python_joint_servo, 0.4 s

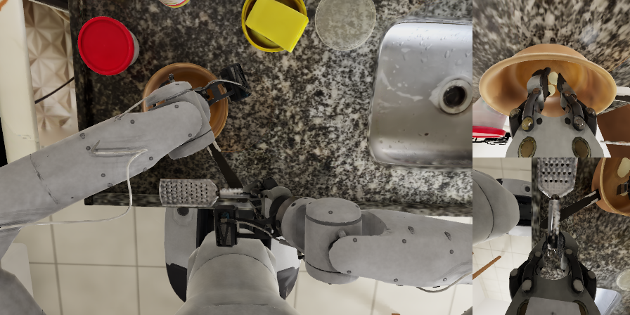R joints 3 -45 -4 -130 -5 -9 65, 231 -21 127, -10 41 -91, 99 10 -7, 20. L joints -10 -64 25 -91 -1 -1 -64, 400 107 26, 0 0 -100, -90 -43 -1, 12. Camera 472 24 767, -25 -1 -97, 4 -100 0
right.servo_j([0.049, -0.786, -0.061, -2.273, -0.085, -0.154, 1.137])
right.gripper.move(0.020)
left.servo_j([-0.175, -1.124, 0.432, -1.592, -0.010, -0.011, -1.113])
left.gripper.move(0.012)

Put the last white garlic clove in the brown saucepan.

right.gripper.move(0.000)
left.servo_j([-0.167, -1.127, 0.436, -1.588, -0.005, -0.009, -1.106])
left.gripper.move(0.033)
